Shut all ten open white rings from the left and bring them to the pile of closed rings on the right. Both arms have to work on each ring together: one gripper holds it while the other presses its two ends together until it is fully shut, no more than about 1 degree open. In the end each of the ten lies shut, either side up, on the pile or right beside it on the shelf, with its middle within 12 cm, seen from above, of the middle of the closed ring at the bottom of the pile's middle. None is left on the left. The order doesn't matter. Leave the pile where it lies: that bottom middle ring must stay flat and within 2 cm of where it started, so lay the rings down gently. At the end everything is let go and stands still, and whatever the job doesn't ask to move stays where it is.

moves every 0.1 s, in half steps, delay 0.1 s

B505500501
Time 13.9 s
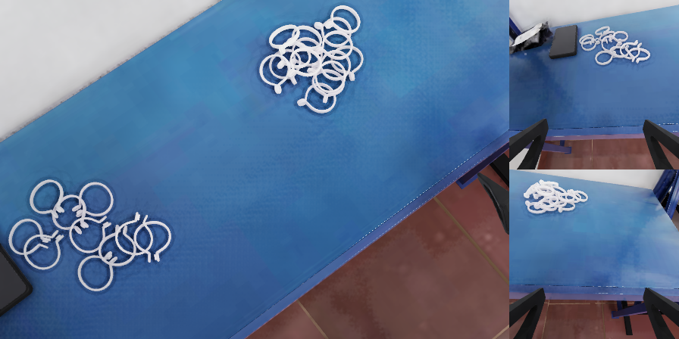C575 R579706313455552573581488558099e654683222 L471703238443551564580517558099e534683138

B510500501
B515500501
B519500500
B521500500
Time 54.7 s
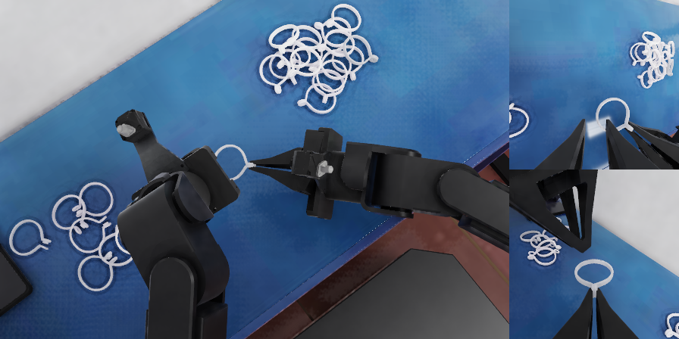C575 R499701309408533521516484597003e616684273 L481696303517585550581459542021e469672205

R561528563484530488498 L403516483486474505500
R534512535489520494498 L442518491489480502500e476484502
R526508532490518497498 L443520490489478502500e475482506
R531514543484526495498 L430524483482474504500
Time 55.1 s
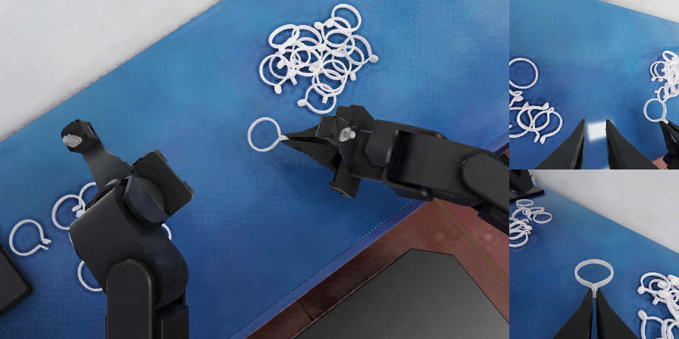C575 R508706318415543531530490595003e620684271 L468696301508587548575463555021e464669204

R524510538487522498498 L447526488485480504500
R517516528487520498498 L446526489485480504500
R523530532481526496498 L435532484480472503500
R516524525487520498498 L448526489486480502500
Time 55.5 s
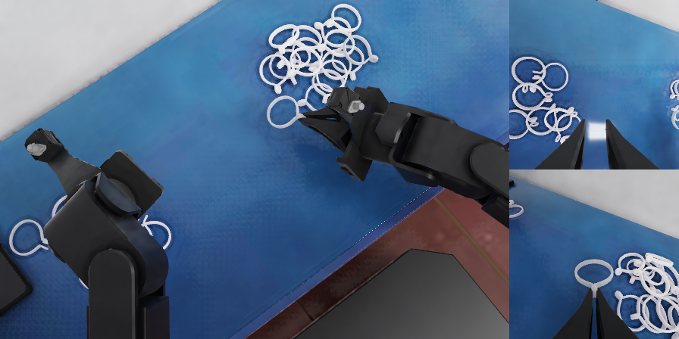C575 R515710328424550541546497589003e619684270 L456699299498592539565472571021e460665207

R510532517493508500498 L447526488486480502500e476480512
R506542515494504501498 L437532481483472502500e472476517
R509536514496504499498 L442524484485480504500
R503520510 L442526484485478504500
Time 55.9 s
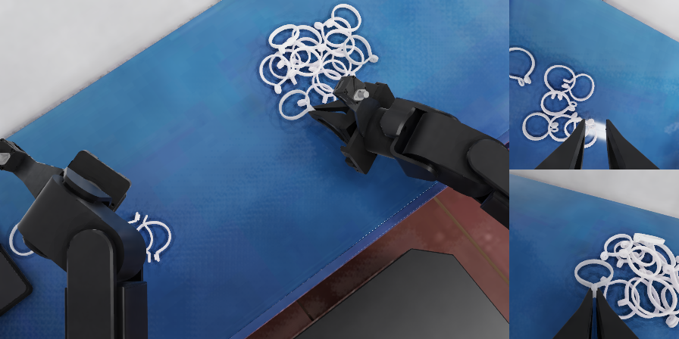C575 R518718330426553542549499587003e619684269 L447701298492594533556477580021e457662209

R495504506 L438534483482472504500
R495504506 L451528489486478502500
R496502505 L453528490486478502500
R496498505 L451534489483474500500e488482533
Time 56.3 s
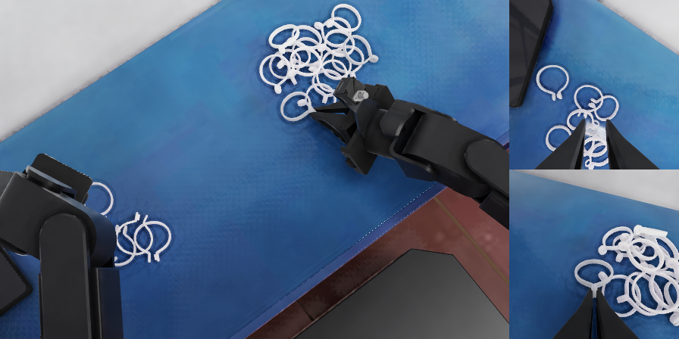C575 R517718331426553542549499587003e619684269 L435705294484596521541487590021e454658213

R498498503 L462530494486480499500e487480530
R498498503 L465528497487484500500
R498498503 L466534489487482500500
R498498503 L467538491487480500500
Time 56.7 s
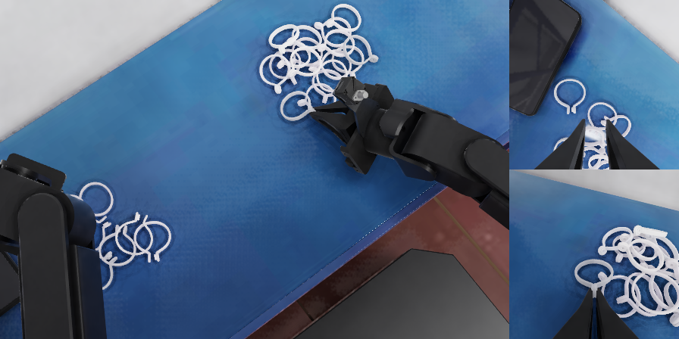C575 R517718331426553542549499587003e618684269 L427708293482597513532493595021e453656217

L487536500493488500500
L499536504497496498500
L506536502
L504534498498496496500
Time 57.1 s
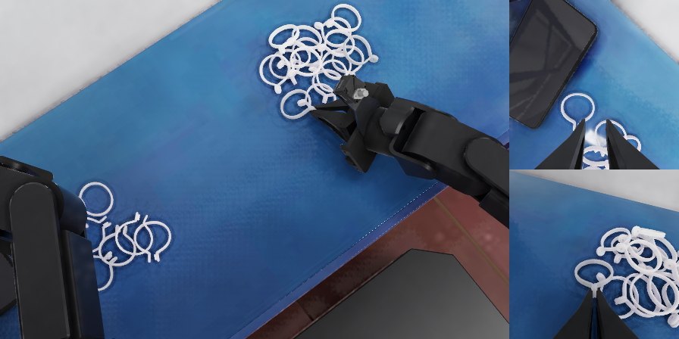C575 R517718331426552542549499587003e618684269 L424711294478597510529496596021e453656220

L507532498496496495500
L512532501498498493500
L510532500
L508532499
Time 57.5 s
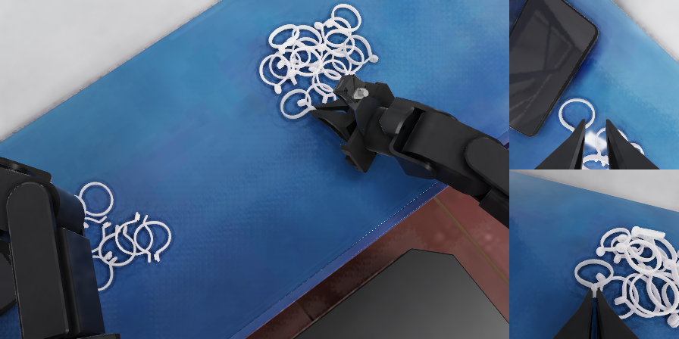C575 R517718331426552542549499587003e618684269 L423714294479597511529496596021e454656221

L510530497496496495500
L514526498496496495500
L514520498
L513518500
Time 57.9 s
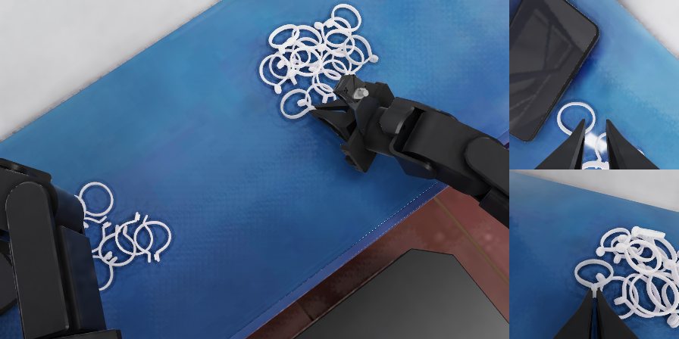C575 R517718331426552542549499587003e618684269 L423715294479597510528496596021e455657221

L511518498
L511518498
L510514497
L506512495
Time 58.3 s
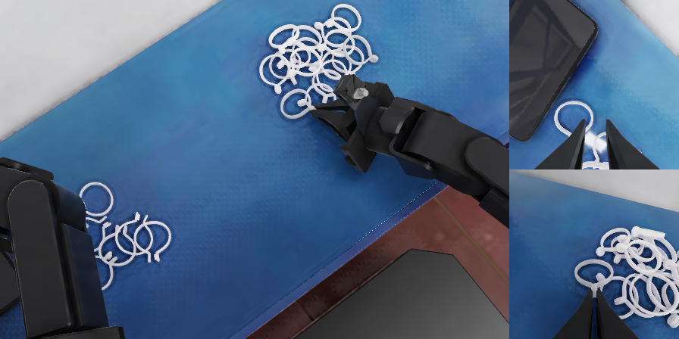C575 R517718331426552542549499587003e618684269 L424716294480598509527496596021e455657222

L504510495
L502508497
hold
hold
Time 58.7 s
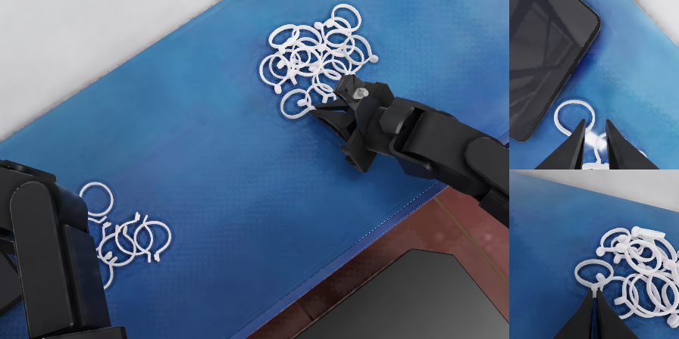C575 R517718331426552542549499587003e618684269 L424717294481598509527497596021e456658222

hold
R498500499499500502516 L501508498
R498500499499500502516 L501514496
R500502500500500500514 L501524496
L500528497
R502494497 L498522499
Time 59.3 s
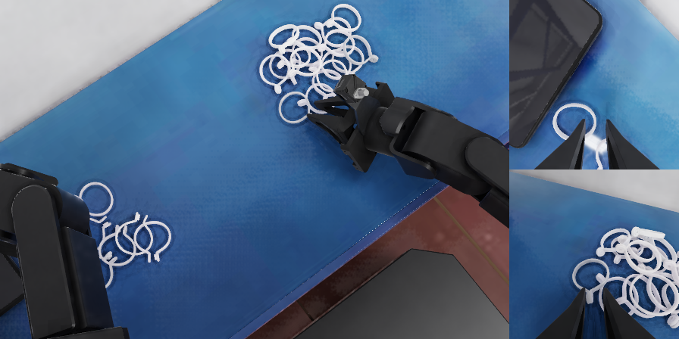C575 R517718331426552542549499587018e618684269 L424721294480598509527497596021e457659222

R508486493 L498514499
R516472489 L498508499
R522460487
R522466484508498503523 L502500501500500500480
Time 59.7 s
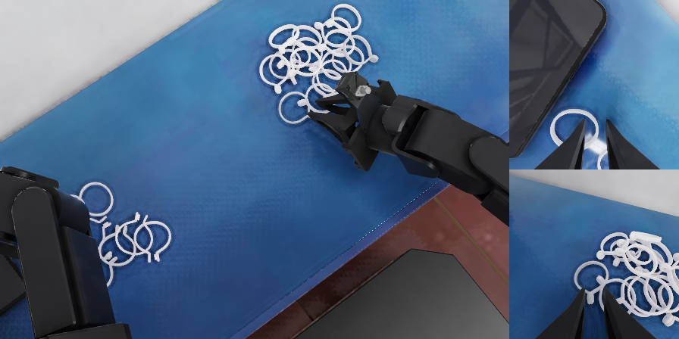C575 R518714330426552542549500587018e619684268 L423722293480598508527497596021e457659222

R518472483513496502523 L502500501500500500480
R511480478520494500513 L500500503500500500492
R505480474523490500500
R499484464523488500500
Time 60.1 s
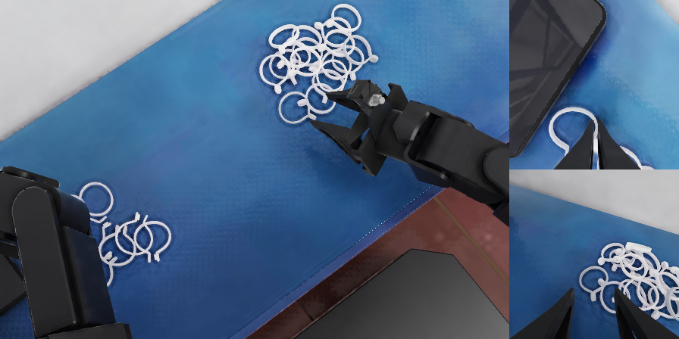C575 R519708327423545546547492588040e622684265 L424722293480598508527497596004e457659222

R497482463524488501500
R497486460522488501500 L500494500
R495486459523488500500 L500486500
R494486461524490501500 L498466503
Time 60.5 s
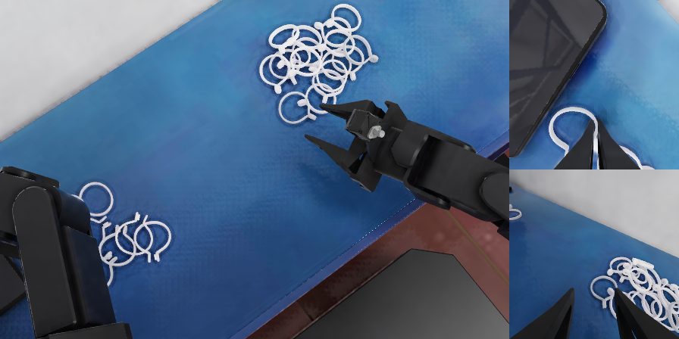C575 R516704321419534548542477588040e624683263 L425722293482598507525497597004e457659222

R493486460524490501500 L495446504
R490490460520488500500 L514436515510506503497
R489490462519488502500 L527432520519508502497
R494492471516492502500 L533446519519508502497
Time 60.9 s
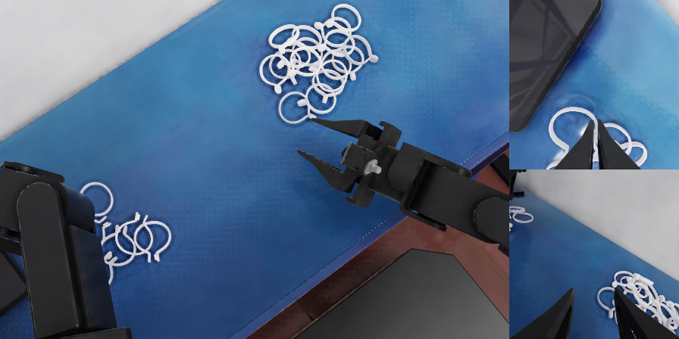C575 R513701316416526548539465586040e624683262 L429714295484598512526492596004e457659221

R497496470513492500500 L546464515517508498497
R495498469514492498500 L554470511518506496497
R492496467514492501500 L558464516521506496497
R492496467514492501500 L566462522522506494497
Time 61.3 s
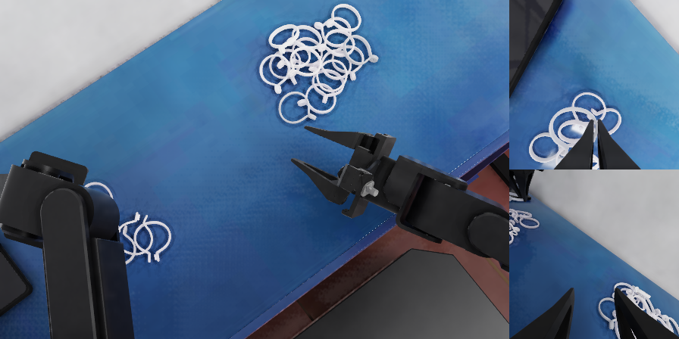C575 R511698313414519548537457583040e624683261 L439709297488597522529482594004e459662217

R491500466516492499500 L569462524522506494497
R491500466514492501500 L576464529523508492497
R489504464513492500500 L577466527523508492498
R488506466511492498500 L574464525522508494497
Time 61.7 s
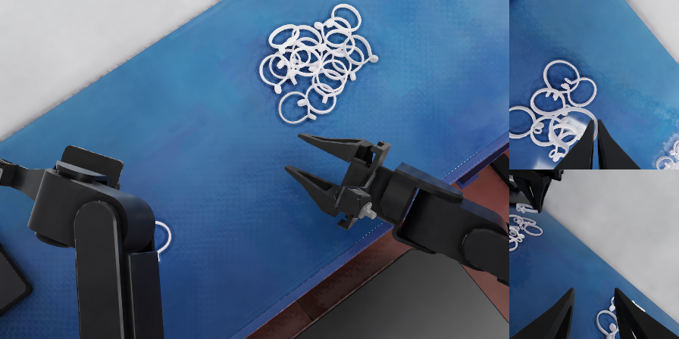C575 R509696309412511546534447578040e624684261 L454704302494593535531468589004e465667215

R486504465510492500500 L572464524522508494497
R485500466513492500500 L574464525523506492497
R482500467512492501500 L575466523523506492497
R483500470512492501500 L574468521523506492497
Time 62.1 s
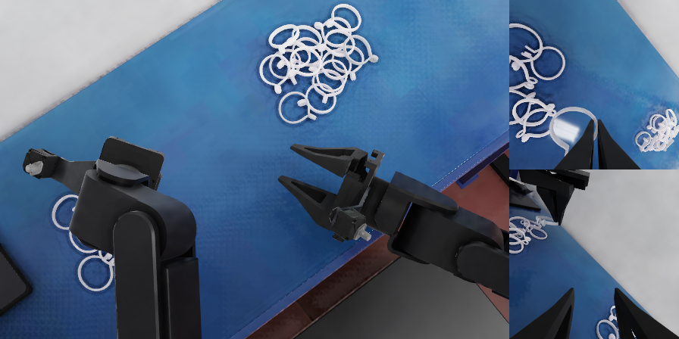C575 R506694305410506543531440574040e623684261 L467700306500588547532455583004e472672215

R480502473510494500500 L574466521523506492497
R477500478507494500500 L568466519522506494497
R474496481506494502500 L561468518519506494497
R481496486504496501500 L543474512515504496497
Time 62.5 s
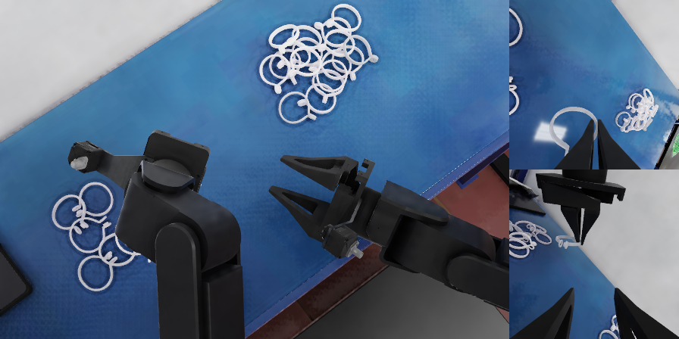C575 R503694303409503542530436571040e621684261 L480696310506582556533445577004e480677215

R486502489 L533476509512504497497
R486504492 L530478507512502497497
R486504495 L527480507511502498497
R488502493 L526484505510502497497
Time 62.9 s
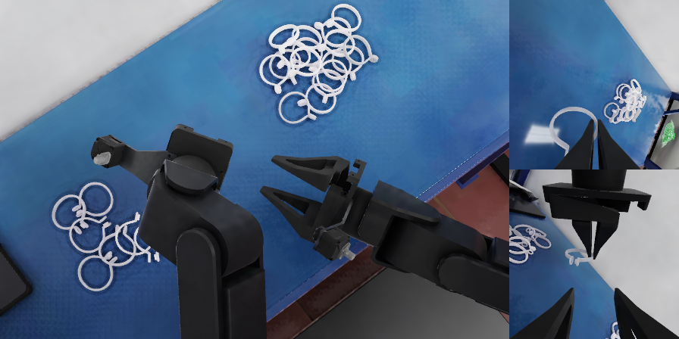C575 R501693303409503542530436571040e619685262 L485695311508579560532441574004e484678215

R492504491 L519484504508502499497
R492506491 L518484503507502498497
R490504493 L515482504507502498497
R490504493 L515482504508502499497
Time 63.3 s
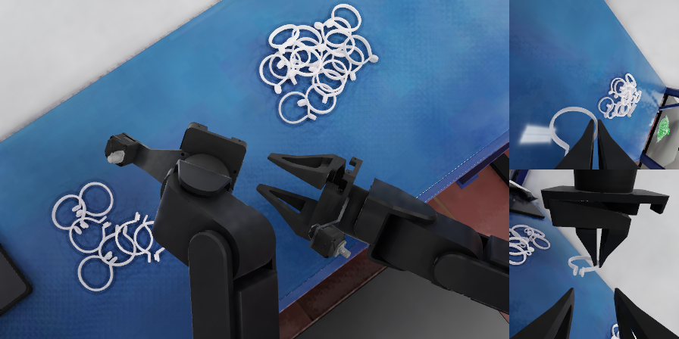C575 R500694304409503542530436571040e618685262 L488694312510578562532438572004e486680215

R492502491 L515484504508502499497
R493504490 L510488500
R494504491 L503488500
R494504491 L500488500
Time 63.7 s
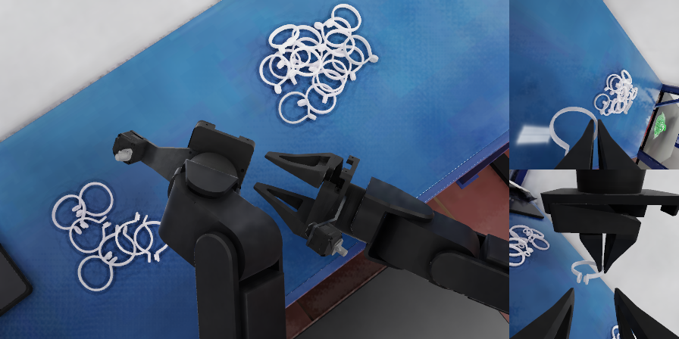C575 R500693304409503542531436571040e617685263 L489694313511577563532437570004e488680215

R496502489 L501488498
R496502489 L501488498
R498502493 L501492498
R500502497
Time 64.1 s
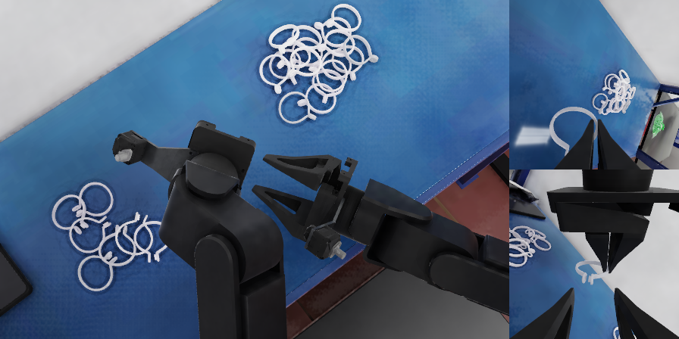C575 R499694303409503541530436571040e617685263 L490692312511576565533436569004e488680214

hold
hold
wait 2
R496504499500506507500
R490504500499512514500
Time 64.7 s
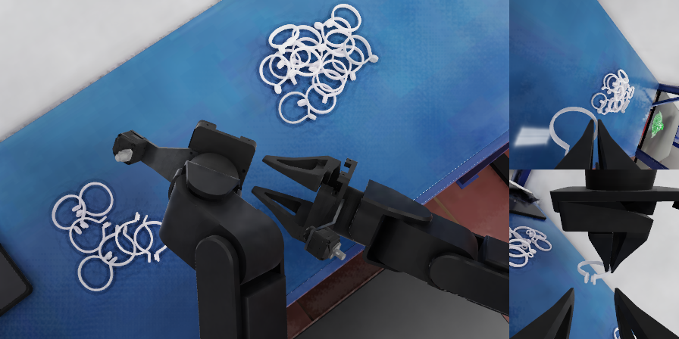C575 R499693303409501542532436570040e616685262 L490692312511575565533436569004e488680214

R484512495495514516500
R484516498494514515500
R490520503495508506500
R494518508
